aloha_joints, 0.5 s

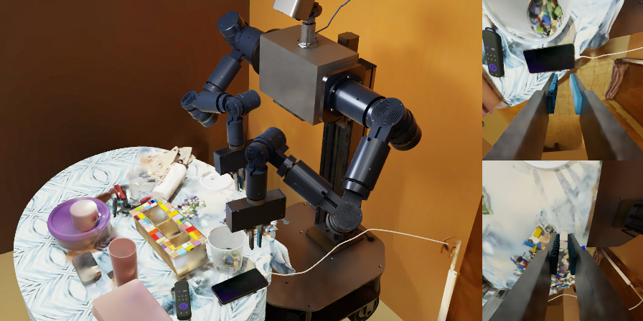R joints 144 -102 7 98 54 -101 14, 227 -49 55, 0 11 -99, -100 3 0, 11. L joints -139 -73 144 -106 -53 116 34, 419 318 163, 0 0 -100, -98 18 0, 17. Camera 1127 1303 1279, -46 -69 -56, -83 56 0
[-2.419, -1.266, 2.506, -1.841, -0.932, 2.029, 0.594, 0.18, 2.513, -1.776, 0.119, 1.717, 0.944, -1.767, 0.247, 0.12]

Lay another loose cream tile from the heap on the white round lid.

[-2.419, -1.266, 2.506, -1.841, -0.932, 2.029, 0.594, 0.18, 2.417, -1.447, 0.213, 1.998, 0.909, -1.817, 0.136, 0.02]
